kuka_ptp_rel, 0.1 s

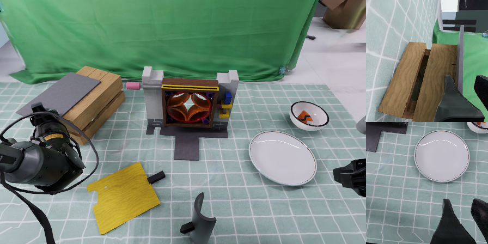R joints 3 49 -39 -3 48 -2, 210 -272 185, 53 7 -85, 12 -99 0, 31. L joints -17 101 -31 -55 -61 -71, 388 354 116, 81 53 -26, 21 15 97, 33. Camera 12 29 517, 69 -2 -73, 1 -100 3

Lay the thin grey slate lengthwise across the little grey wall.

R: GRIP(32.1)
L: PTP_REL {A1 -0.02, A2 0.16, A3 0.12, A4 0.18, A5 -0.34, A6 -0.38}
L: GRIP(27.8)
